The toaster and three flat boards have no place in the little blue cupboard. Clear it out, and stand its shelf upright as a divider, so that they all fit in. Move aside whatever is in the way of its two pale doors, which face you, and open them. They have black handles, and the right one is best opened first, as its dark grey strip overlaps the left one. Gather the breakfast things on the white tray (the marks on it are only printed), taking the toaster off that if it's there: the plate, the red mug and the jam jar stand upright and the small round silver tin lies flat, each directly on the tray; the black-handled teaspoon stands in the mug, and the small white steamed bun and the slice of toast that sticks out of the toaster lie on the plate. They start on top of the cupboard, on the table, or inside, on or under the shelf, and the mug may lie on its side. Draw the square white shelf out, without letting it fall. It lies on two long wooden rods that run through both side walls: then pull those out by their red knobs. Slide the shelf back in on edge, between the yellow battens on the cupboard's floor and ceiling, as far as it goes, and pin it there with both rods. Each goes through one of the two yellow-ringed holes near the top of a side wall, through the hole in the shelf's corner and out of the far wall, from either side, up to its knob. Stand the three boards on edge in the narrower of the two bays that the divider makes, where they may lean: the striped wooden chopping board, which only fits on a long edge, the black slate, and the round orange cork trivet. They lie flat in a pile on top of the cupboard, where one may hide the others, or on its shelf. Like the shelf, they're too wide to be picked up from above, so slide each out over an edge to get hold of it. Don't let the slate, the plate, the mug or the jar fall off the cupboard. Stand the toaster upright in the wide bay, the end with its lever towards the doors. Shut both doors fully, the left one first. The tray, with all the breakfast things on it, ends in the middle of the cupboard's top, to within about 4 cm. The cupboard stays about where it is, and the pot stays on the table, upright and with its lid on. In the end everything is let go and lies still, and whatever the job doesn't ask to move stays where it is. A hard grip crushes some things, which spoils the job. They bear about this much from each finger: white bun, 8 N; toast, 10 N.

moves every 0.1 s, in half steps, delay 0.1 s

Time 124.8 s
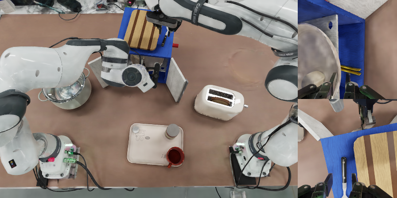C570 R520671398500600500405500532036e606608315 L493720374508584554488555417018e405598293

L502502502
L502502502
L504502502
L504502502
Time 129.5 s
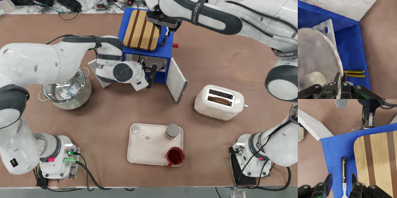C570 R520671398500600500405500532036e606608315 L493720376518584551472554421004e403598294

L494482480
L486484460
L479486442
L473490424
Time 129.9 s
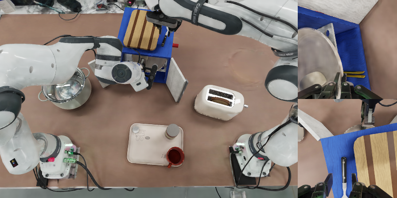C570 R520671398500600500405500532036e606608315 L494718372519584551471555421004e401597292

L469490412500494502497
L465488408502494500497
L465486410502494500497
L463486414502494500497
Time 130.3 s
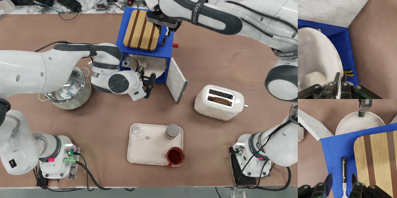C570 R520671398500600500405500532036e606608315 L491717359519584550471553421004e395594287

L463484418504494500497
L465484418504494500497
L465484418504494500497
L469484424504496500497
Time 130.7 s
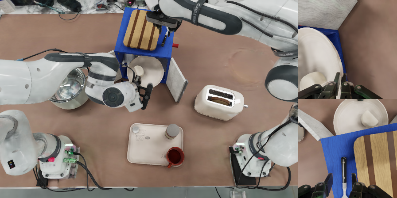C570 R520671398500600500405500532036e606608315 L487716345519585550471553420004e389592281

L471484434504494500497
L475486446504494500497
L480488466502494500497
L482490472502494500497
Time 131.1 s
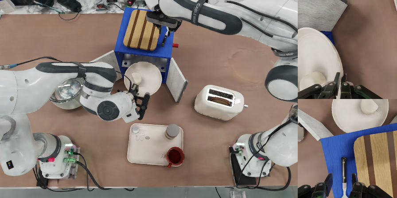C570 R520671398500600500405500532036e606608315 L485715336519584551470554421004e383591277

L484492476502492500497
L486494476502492500497
L488492476500492498497
L490492476500492498497
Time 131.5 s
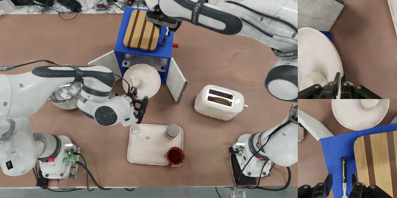C570 R520671398500600500405500532036e606608315 L483715332519584551470554422004e381590276

L488490480500492498497
L488490480502494498497
L490490482502494498497
L490492488502494500497
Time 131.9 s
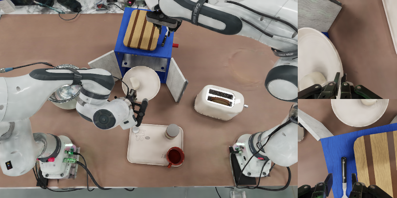C570 R520671398500600500405500532036e606608315 L483714329519584550470554421004e379590275

L492492494502492500497
L494492498502492500497
L496492498500492498497
L496494498500492498497
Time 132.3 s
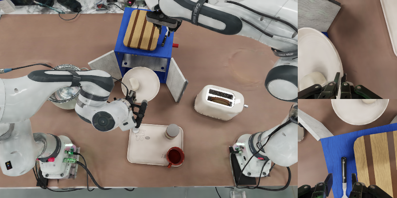C570 R520671398500600500405500532036e606608315 L482714329518584551470554421004e379590274

L498494498
L498494498
hold
hold
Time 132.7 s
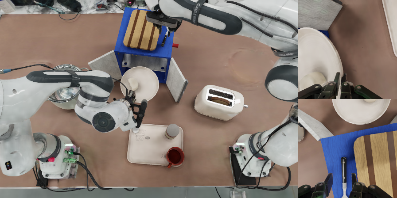C570 R520671398500600500405500532036e606608315 L482713328518584552473554421004e378590274

hold
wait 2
L500516474500506500497
L501528446498510500497
L501538422496514500497
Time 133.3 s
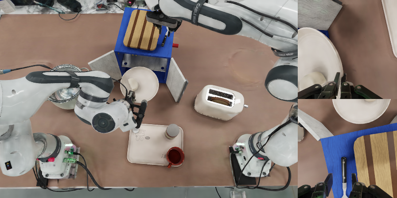C570 R520671398500600500405500532036e606608315 L481714326517584551472554421004e378590274

L503532432498514498497
L505532430498516498497
L507532428498516496497
L509538420496518496497
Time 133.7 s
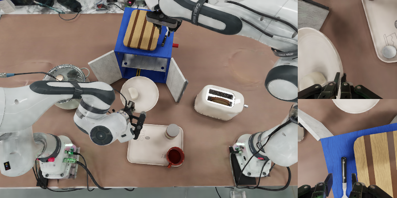C570 R520671398500600500405500532036e606608315 L481719315519585549467553422004e378590273

L509532434496516496497
L509536432496518498497
L511538428496518498497
L513544418494520498497
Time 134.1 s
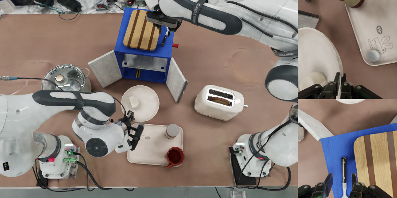C570 R520671398500600500405500532036e606608315 L480723304523585547463552423004e378590272

L513542430494516498497
L513548426494516500497
L513552420494518500497
L515560410492520500497
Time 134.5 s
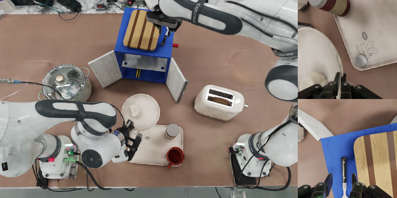C570 R520671398500600500405500532036e606608315 L480727294527585545459553426004e380590271

L515554422492516500497
L513556420492516502497
L513556416492516502497
L515558408490518502497
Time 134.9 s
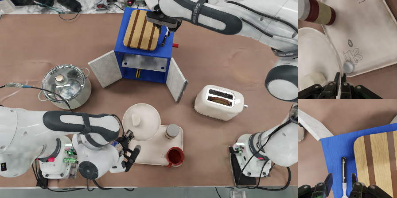C570 R520671398500600500405500532036e606608315 L479732283530585542454552428004e384591270

L519552420490516502497
L521554418490518502497
L523556414490518502497
L521558408490518502497
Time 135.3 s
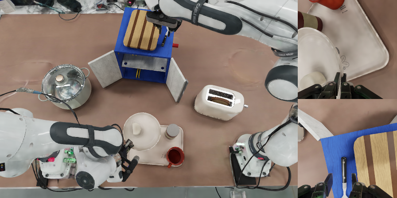C570 R520671398500600500405500532036e606608315 L479737273533586539449551430004e389591270

L519556416492516502497
L521562434492512504497
L523564454492510504497
L522560470494506504497
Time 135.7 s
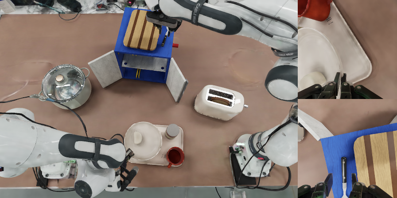C570 R520671398500600500405500532036e606608315 L480742263536587535446550432004e395593269

L524558478494504504497
L526554484496504504497
L526544488496504502497
L526540490
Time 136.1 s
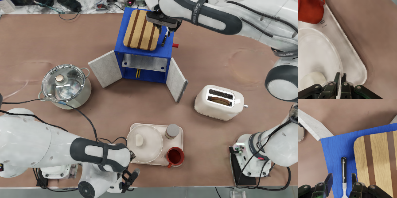C570 R520671398500600500405500532036e606608315 L481747262535587534445549432004e401594270

L526538492
L524536494
L526536494
L526538494
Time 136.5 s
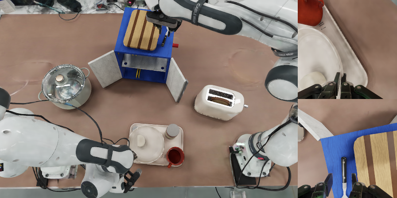C570 R520671398500600500405500532036e606608315 L483748262536587534445549432004e405595270

L524538494e556524519
L520534494e550522519
L516532494
L514528494496502504497
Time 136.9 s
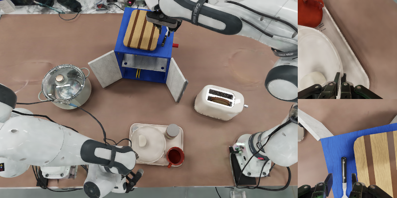C570 R520671398500600500405500532036e606608315 L485750262536587535445549432004e407596271

L512526494
L512524492496504504497
L510524492496504504497
L508524494
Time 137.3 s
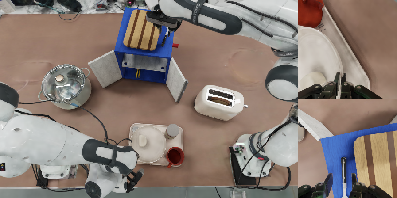C570 R520671398500600500405500532036e606608315 L486750262536587534445549432004e409597272

L506522494
L502514496
L500506494
L500498496
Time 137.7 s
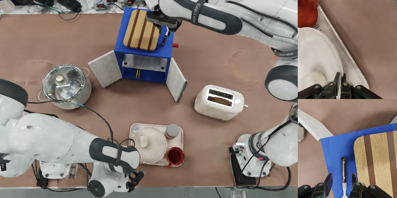C570 R520671398500600500405500532036e606608315 L487754261534588533443547432004e413599273

L498492496
L498492498
L498492500
L498492502
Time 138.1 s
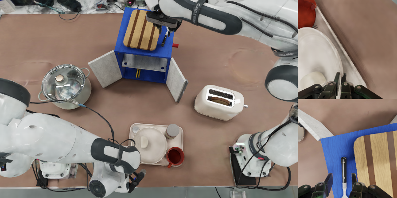C570 R520671398500600500405500532036e606608315 L487754261534588532443547432004e413599273

L498492504
L498492504
L498492504
L498492504
L498492504
L496494504
L494496504
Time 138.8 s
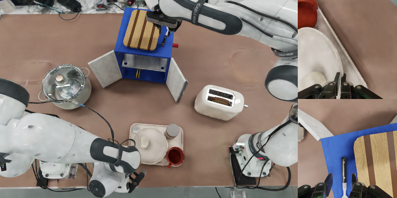C570 R520671398500600500405500532036e606608315 L487753261535588532444547432004e413599273

L492500502
L494500502
hold
hold
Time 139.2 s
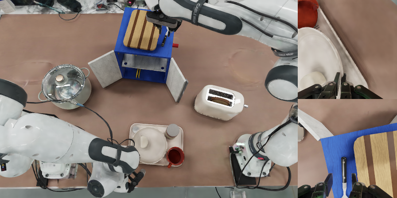C570 R520671398500600500405500532036e606608315 L486753261535588533443547432004e412598273

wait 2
L504508500
L506514498
L506516496
L506522496
L506526496
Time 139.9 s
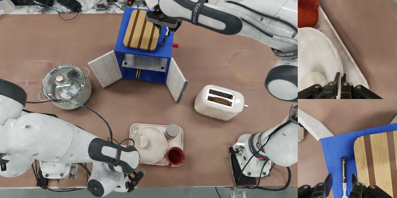C570 R520671398500600500405500532036e606608315 L487753261535588533444548432004e412598273

L504530496
L504534494
L504534492
L504532492
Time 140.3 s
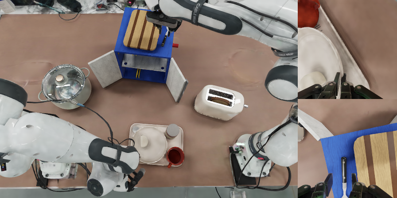C570 R520671398500600500405500532036e606608315 L486753262536588532444548432004e412599273

L506528492500500502518
L508524494500500502518
L510524494500500502518
L508524494502500502507
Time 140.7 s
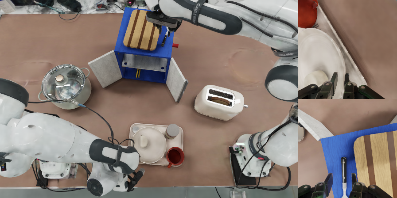C570 R520671398500600500405500532036e606608315 L486754262536588532444548432022e413599273

L508524492
L506520494
L506516494
L504508498
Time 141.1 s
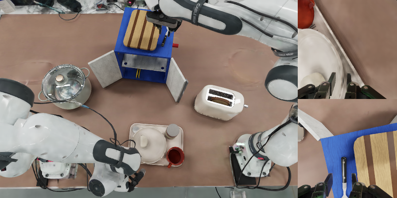C570 R520671398500600500405500532036e606608315 L487757261535588533444547432022e416600273

hold
L500494500
L498494500
L498494500
L498494500
L498494500
L498494500
L498494500
L498494500
L498494500
L498494500
L498494500
L498494500
L498494500
L498494502
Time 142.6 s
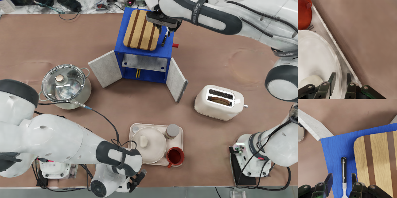C570 R520671398500600500405500532036e606608315 L488757260535588533444548433022e417601273

L496496502
L496498504
L494500504
L496500504
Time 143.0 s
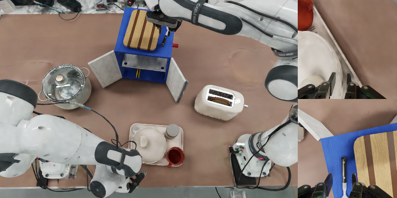C570 R520671398500600500405500532036e606608315 L487757260536587533444548433022e417601273

L498502504
hold
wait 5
R502512498 L490474492
R504526494 L482446482
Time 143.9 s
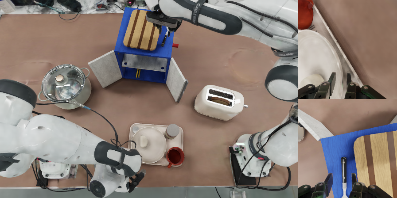C570 R520672398500600500405500532036e606609315 L487757261535587533444548432022e415600273

R504534492 L476430478
R504542492 L478414464496496500500
R506546494 L479408456494488500500
R508542494 L483414454492484500500
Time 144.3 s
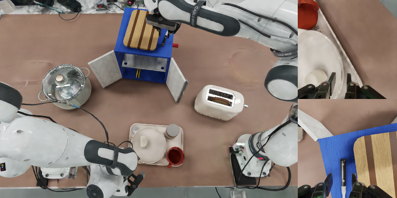C570 R520676398500600500405500531036e606609315 L484747256532589533447545428022e406596270

R508540494 L487418446492480500500
R510538496 L489422440490474500500
R510532496 L491434444492474502500
R508532496 L495434446490470502500
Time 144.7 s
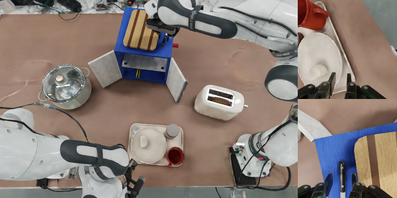C570 R520681398500600499405500531036e606609315 L483736248527591531459540418022e394592266

R506536494 L503430446488464504500
R506538492 L516434462484460504500
R506532494 L530438478484458506500
R508524494 L542454512482456506500
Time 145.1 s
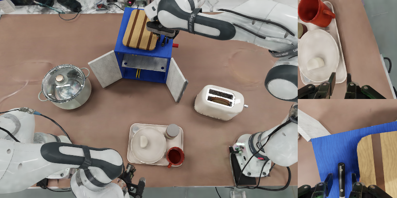C570 R520685398500600499405500531036e606609315 L483726243521594528479532408022e387591264

R508518496 L552468539482454508500
R508514496 L557486561482458508500
R508514496 L559500573482460508500
R508514496 L553512563484468508500
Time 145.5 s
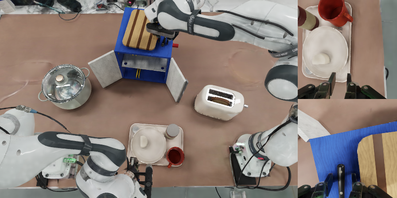C570 R520686398500600499405500531036e606609315 L490721252515596524502524403022e387591266

R508514496 L551528559482470510500
R508514496 L551538555482470510500
R508514496 L549542549482472510500
R508514496 L549552551480472510500
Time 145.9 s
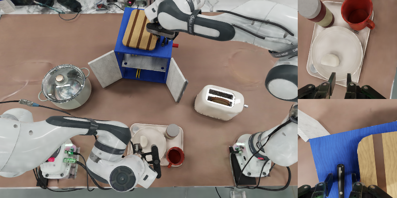C570 R520686398500600500405500531036e606609315 L495722264509598520519518404022e392592269

R508514496 L547560553480470508500
R508514496 L545562551480472506500
R508514496 L543570553480470506500
R508514496 L539574552480470506500
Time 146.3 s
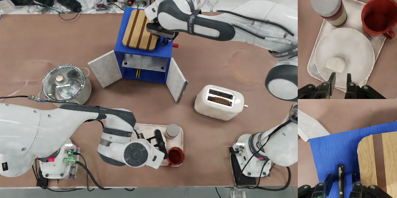C570 R520686398500600500405500531036e606609315 L498728274504599513535511407022e399594273

R508514496 L537576550482470504500
R508514496 L534564534486478504500
R508514496 L532558526488482504500
R508514496 L530550518488484504500
